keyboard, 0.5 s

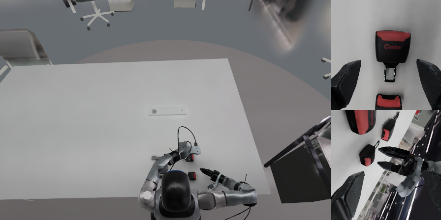R 202 1143 285, -79 30 53, -44 -89 -15, 75. L 117 1193 393, 22 98 2, 1 1 -100, 70. Camera 1240, -2 85 53, 100 3 0

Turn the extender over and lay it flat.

L> a75 r41 w37 k2 l7
